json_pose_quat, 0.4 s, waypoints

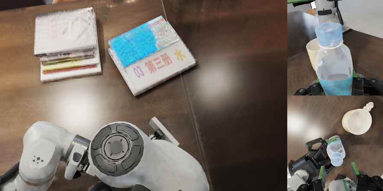R 179 62 209, 1 0 -100, -79 -61 -1, 58. L 177 54 75, -48 -84 -26, -87 49 0, 56. Camera 115 36 848, 39 -5 -92, -13 -99 0
{"right": {"position": [0.179, 0.062, 0.209], "rotation": [0.003, -0.897, 0.442, -0.004], "gripper": 0.058}, "left": {"position": [0.177, 0.054, 0.075], "rotation": [0.526, 0.400, -0.686, 0.305], "gripper": 0.056}}

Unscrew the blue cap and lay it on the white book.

{"right": {"position": [0.182, 0.061, 0.178], "rotation": [0.002, -0.897, 0.442, -0.004], "gripper": 0.054}, "left": {"position": [0.177, 0.054, 0.074], "gripper": 0.017}}
